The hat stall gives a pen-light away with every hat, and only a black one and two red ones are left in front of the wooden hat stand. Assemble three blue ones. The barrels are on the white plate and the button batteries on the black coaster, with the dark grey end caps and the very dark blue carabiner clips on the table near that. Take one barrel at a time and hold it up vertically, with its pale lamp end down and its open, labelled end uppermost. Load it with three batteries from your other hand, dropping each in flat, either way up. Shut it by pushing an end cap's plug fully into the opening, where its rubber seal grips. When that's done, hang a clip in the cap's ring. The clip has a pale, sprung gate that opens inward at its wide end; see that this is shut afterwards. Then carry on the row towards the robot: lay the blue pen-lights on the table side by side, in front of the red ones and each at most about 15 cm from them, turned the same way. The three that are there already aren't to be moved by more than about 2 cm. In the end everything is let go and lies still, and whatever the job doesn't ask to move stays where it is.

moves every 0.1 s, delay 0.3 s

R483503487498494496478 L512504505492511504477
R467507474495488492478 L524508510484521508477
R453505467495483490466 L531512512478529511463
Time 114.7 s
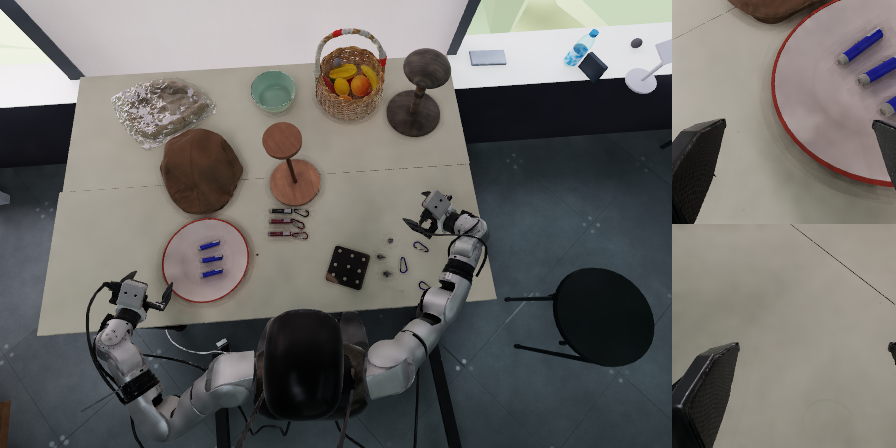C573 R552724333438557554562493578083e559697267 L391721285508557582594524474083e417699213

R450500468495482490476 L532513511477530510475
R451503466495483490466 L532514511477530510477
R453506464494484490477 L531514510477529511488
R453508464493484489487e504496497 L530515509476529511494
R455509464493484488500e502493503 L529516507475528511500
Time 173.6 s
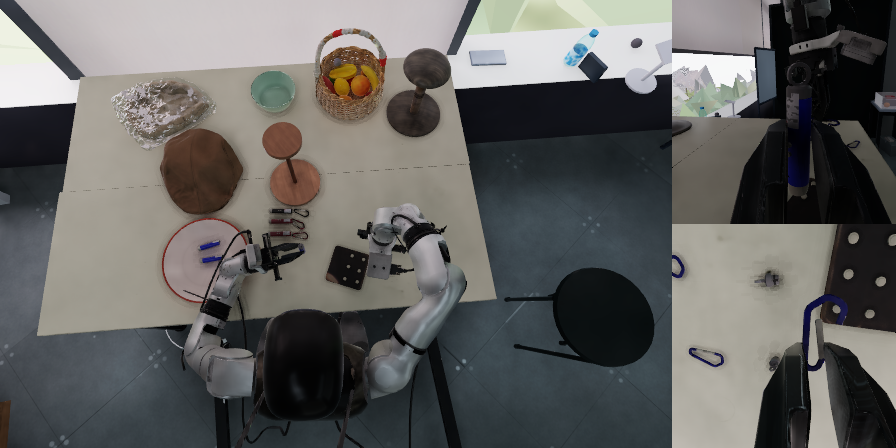C573 R526719300500599486403503522011e545656275 L482709302594474522524502403012e426716246

R436454499501530504490
R437459498500531504490
R439462499500532505490
R453482497501522505490
R468501495501511505490
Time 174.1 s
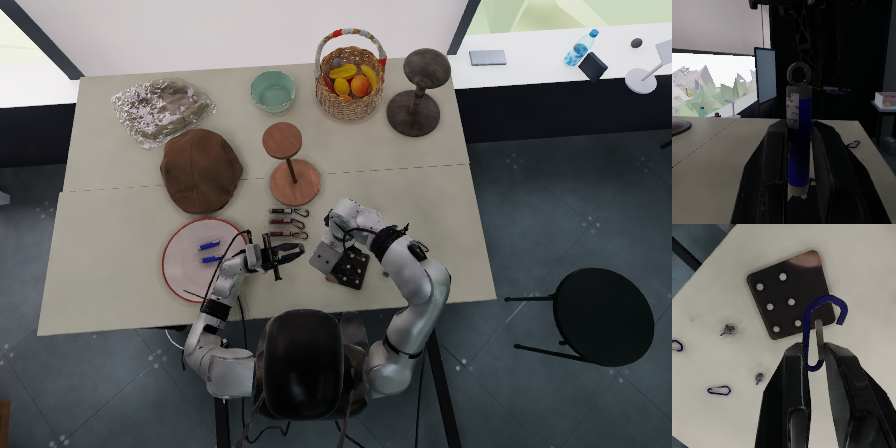C573 R500702298495599487425505566011e534646273 L482709302594474522524502403012e426716246

R483506497501503504490
R489502499501500503490
R493497501502500504490
R493496501502500504490
R493496501502500503490
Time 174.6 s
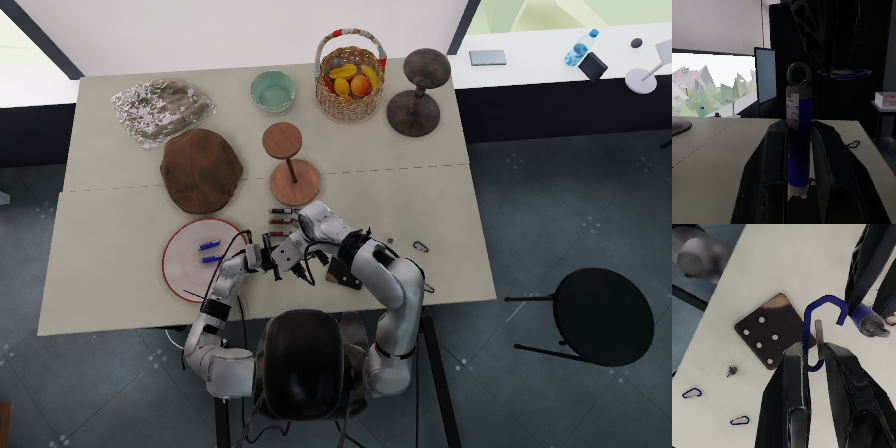C573 R489700296492599487439505579011e525643271 L482709302594474522524502403012e426716246

R493495502502500503490
R495495502
R497496501
R498498500
hold
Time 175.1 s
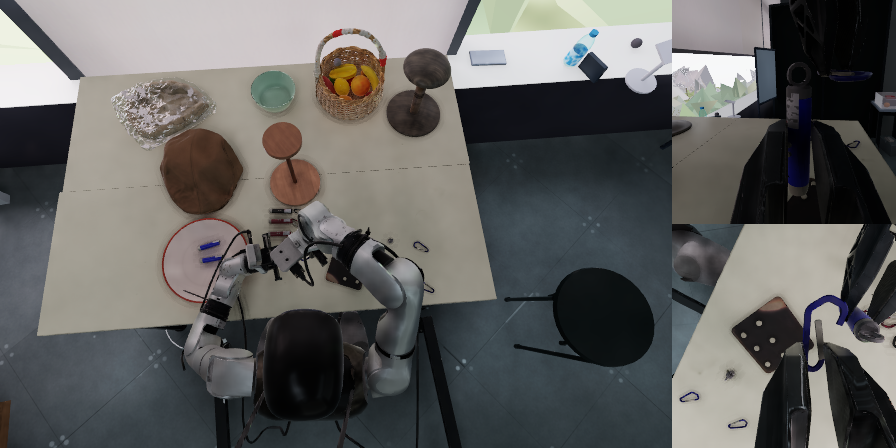C573 R488700296490599488439503579011e525643271 L482709302594474522524502403012e426716246

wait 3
R499501503
R498501506
R497501508
R498502508
R499502509
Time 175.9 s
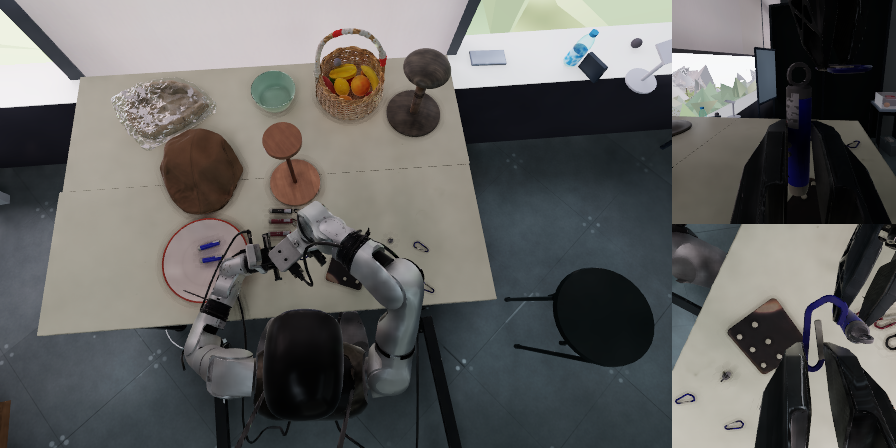C573 R486699297488599490439501579011e524643272 L482709302594474522524502403012e426716246

R499502507
R500501504
R501501502
R502502501
R502502501
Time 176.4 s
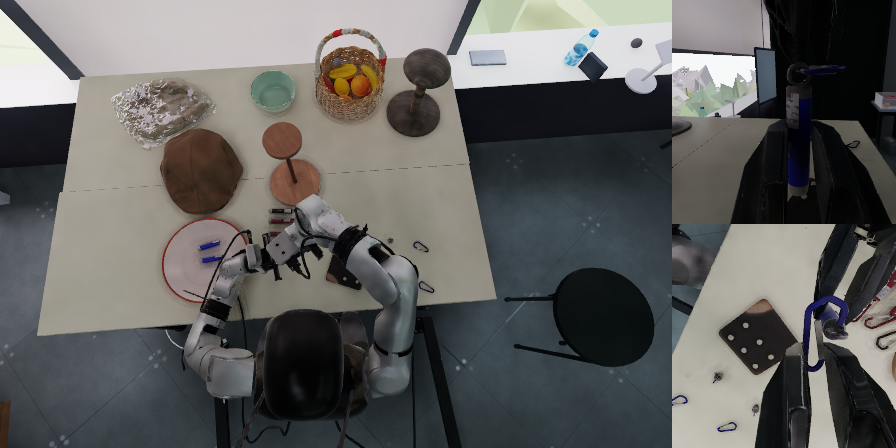C573 R485700299488599489439501579011e523645273 L482709302594474522524502403012e426716246

R502502501
R501502501
hold
hold
hold
